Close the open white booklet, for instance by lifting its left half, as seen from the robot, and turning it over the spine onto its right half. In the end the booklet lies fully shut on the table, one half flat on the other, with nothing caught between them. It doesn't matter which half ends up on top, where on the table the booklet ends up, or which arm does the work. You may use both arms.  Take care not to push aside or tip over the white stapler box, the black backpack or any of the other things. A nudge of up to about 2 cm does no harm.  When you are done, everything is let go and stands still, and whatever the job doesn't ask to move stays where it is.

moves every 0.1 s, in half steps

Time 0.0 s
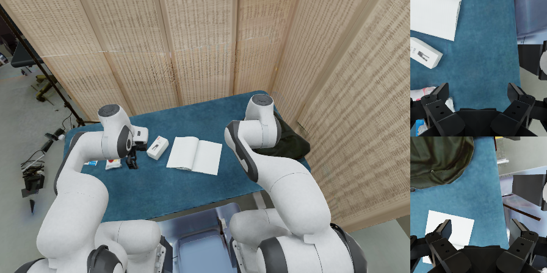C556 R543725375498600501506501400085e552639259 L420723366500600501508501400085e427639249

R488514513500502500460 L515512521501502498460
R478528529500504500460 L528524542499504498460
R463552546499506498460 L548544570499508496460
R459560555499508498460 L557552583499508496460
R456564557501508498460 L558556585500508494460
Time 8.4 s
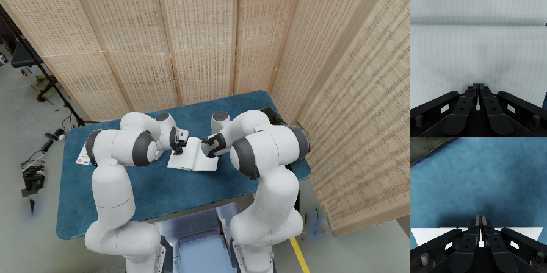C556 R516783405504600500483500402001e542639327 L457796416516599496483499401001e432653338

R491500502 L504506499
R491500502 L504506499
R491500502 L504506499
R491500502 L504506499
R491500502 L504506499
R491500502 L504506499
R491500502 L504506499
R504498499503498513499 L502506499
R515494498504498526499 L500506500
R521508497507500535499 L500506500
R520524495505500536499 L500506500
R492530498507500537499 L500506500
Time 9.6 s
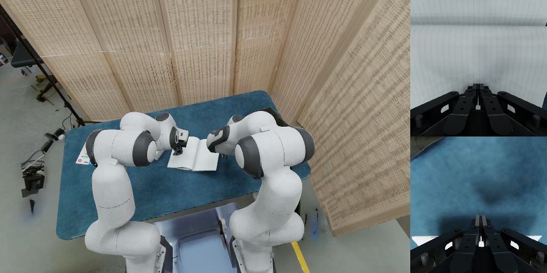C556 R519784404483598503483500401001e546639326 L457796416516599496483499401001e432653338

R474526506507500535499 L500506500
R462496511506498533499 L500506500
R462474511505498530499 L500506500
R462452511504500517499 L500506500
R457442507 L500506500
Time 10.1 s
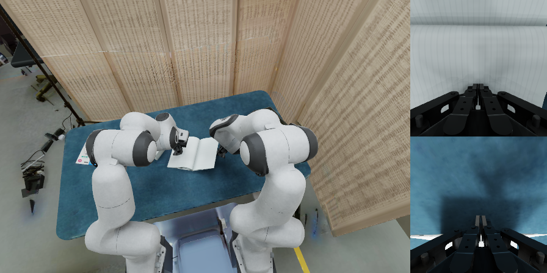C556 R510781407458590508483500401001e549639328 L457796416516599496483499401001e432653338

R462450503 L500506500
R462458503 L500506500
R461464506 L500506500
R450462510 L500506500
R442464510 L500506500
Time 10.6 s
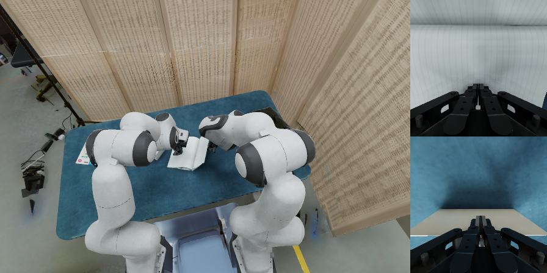C556 R497769408458590508483501401001e544637321 L457796416516599496483499401001e432653338

R444476510 L500506500
R445482513 L500506500
R438492515 L496488501501500498499
R436500515 L490470499499500496499
R438504515 L487456501
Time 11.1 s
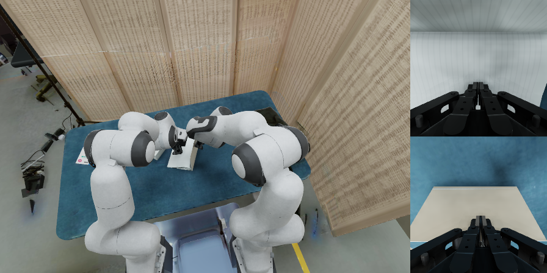C556 R482766410458590507483500401001e542638323 L457795416518598496483499401001e431652337

R443512514 L478442498500500494499
R447518515 L474438497500500494499
R443526514 L467434493498500491499
R447532515 L462434494498500493499
R453538515 L463438492498500491499
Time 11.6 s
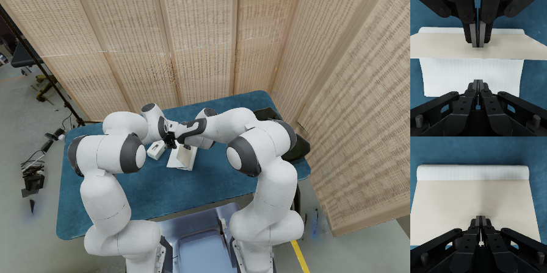C556 R465772413458590507483500401001e538644334 L449777415524597495484499401001e426644327

R455544515 L457444491498500493499
R459548514 L453446492498500491499
R464552513 L451448491500500494499
R470556513 L449448491500500492499
R479546511 L445452488500502494499
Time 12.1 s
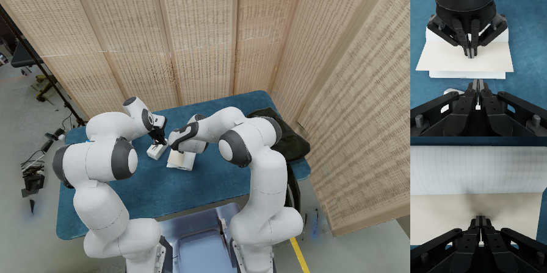C556 R455785415458590507483500401001e533653345 L436764413531595494484499401001e423639318

R485536509 L443454489498502491499
R492528508 L442456491498500493499
R494528507 L446460492498500493499
R497524505 L453466490500500494499
R501516504 L463474490
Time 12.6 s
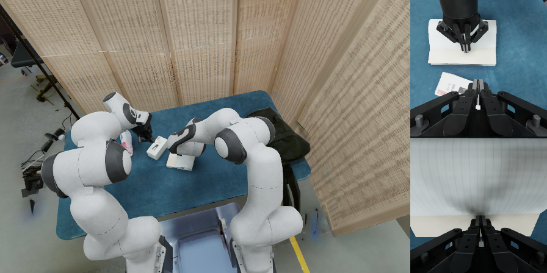C556 R453792415458590507483500401001e530658350 L422755411537593493484499401001e420637313

R501512504 L469478494499500496499
R503512505 L474480495
R503510505 L478484496
R503506505 L481488495501500498499
R501504504 L485490496
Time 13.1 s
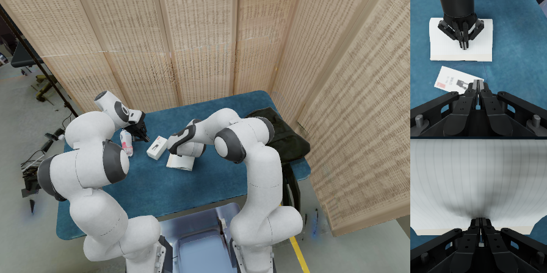C556 R453794415458590507483500401001e530659351 L417751410539592493484499401001e419637312

R501506504 L485490496
R501508504 L486490498
R503506505 L490492497
R503506505 L492494498
R503510505 L497496497
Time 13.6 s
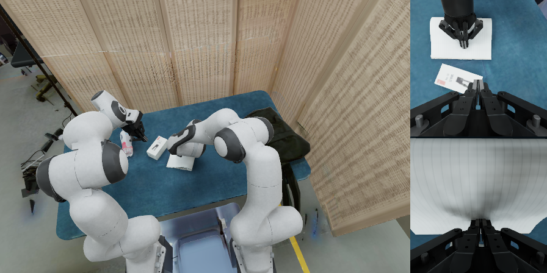C556 R453795415458590507483500401001e530660351 L415750409539592493484499401001e418637311

R503510505 L496496499
R503508505
R503508505
R503508505
R503508505
R503508503
R503508503
R503508503
R503508503
R503508503
R503508503
R503508503
R503508503
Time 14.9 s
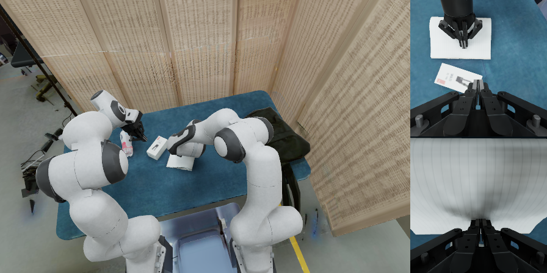C556 R452795415458590508483500401001e530659350 L415750409539592493484499401001e418637311

R508480502501500498540 L500502500501500498540
R510452503499500496540 L500502500501500498540
R524412494498500493540 L502500501501500498540
R536394487498500491540 L502500501500500500540
R561402481499500489540 L502500501500500500540
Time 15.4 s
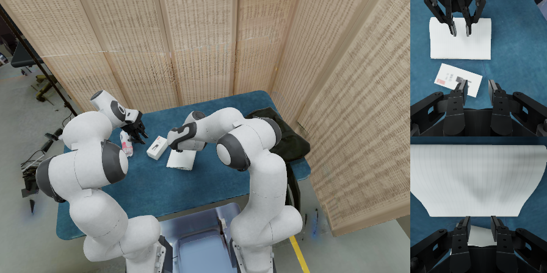C556 R457777414462592507483501401035e532648338 L415750409539592493484499401036e418637311

R571414479499500489540 L500500500500500500540
R581424475498500491540 L500500500500500500540
R586428473498500491536 L500500500500500500535
R593438468498500491527 L500500500500500500525
R595442469498500491518 L500500500500500500516
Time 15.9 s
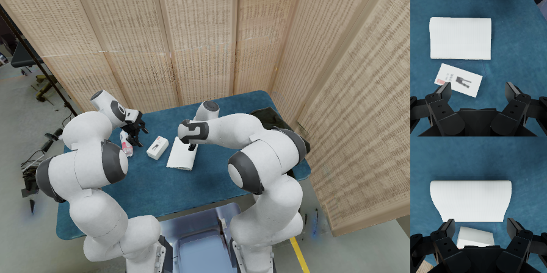C556 R478757408469595506483501402080e539636316 L415750409539592493484499401081e418637311

R593452468498500493509 L500500500500500500507
R588458471498498493500
R572470477500498494500
R558478482
R530490489
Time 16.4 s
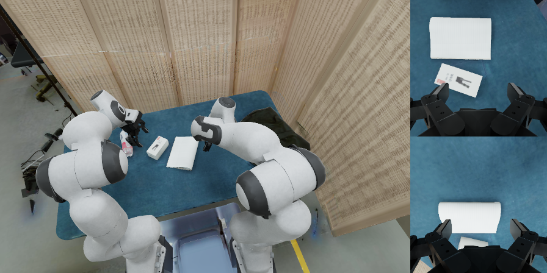C556 R496749402474596505483501401085e543632300 L415750409539592493484499401085e418637311

R512498495
hold
hold
hold
hold
hold
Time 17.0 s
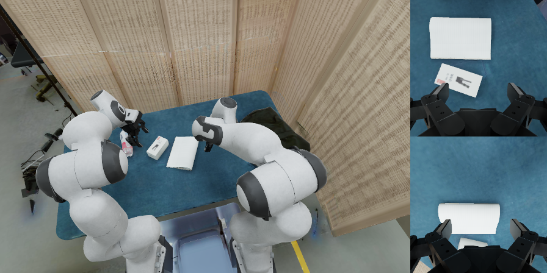C556 R497748401474596505483501401085e543632299 L415750409539592493484499401085e418637311

hold
hold
hold
hold
hold
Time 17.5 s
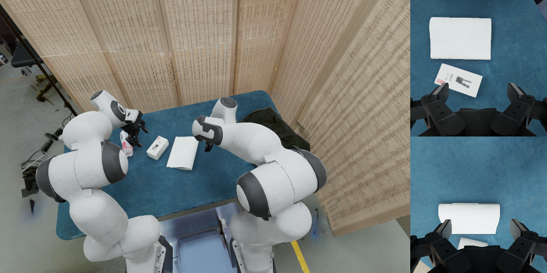C556 R497748401474596505483501401085e543632299 L415750409539592493484499401085e418637311

hold
hold
hold
hold
hold
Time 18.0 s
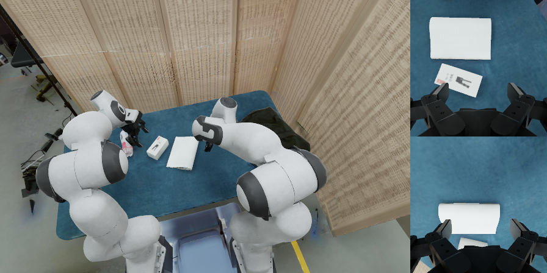C556 R497748401474596505483501401085e543632299 L415750409539592493484499401085e418637311

done
